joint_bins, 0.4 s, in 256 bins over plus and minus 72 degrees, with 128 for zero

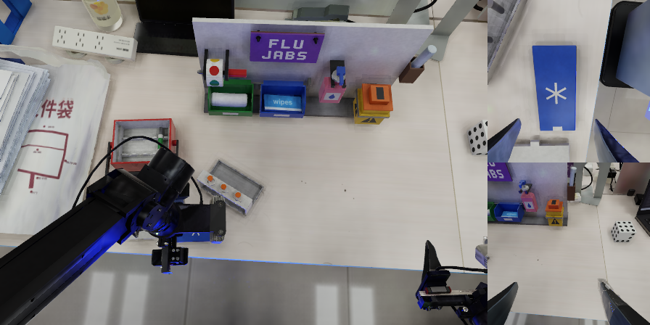R joints -1 25 34 -36 -6 -4, 233 -295 208, 87 7 -50, 9 -100 1, 83. L joints -31 97 64 -49 7 56, 263 128 45, 0 -17 -99, -100 -8 2, 72. Camera 162 13 759, 31 1 -95, 5 -100 1

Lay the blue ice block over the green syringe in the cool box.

128 128 128 128 128 128 243 127 133 123 139 128 127 209
